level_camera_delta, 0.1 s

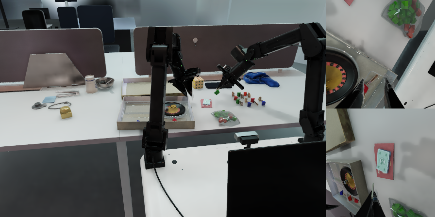R 275 459 1044, -62 77 15, 76 63 -15, 1. L 112 442 940, 40 88 -27, 58 -47 -67, 29. Camera 559, 0 48 88, 100 0 0

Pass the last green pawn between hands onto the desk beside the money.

R514506511498494487499 L464503491509514502499
